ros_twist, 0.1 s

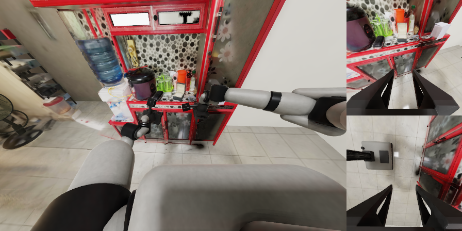R 466 -69 142, 0 17 -99, 100 4 0, 54. L 506 163 165, 85 -34 -40, -37 -93 0, 43. Base. Camera 65 57 588, 70 3 -71, 1 -100 -3

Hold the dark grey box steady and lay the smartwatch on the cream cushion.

right_twist: {linear: {x: 0.000, y: 0.000, z: 0.000}, angular: {x: 0.00, y: 0.00, z: 0.00}}
right_gripper: {position: 0.054}
left_twist: {linear: {x: 0.000, y: 0.000, z: 0.000}, angular: {x: 0.00, y: 0.00, z: 0.00}}
left_gripper: {position: 0.045}
cmd_vel: {linear: {x: 0.049, y: -0.002}, angular: {z: 0.00}}
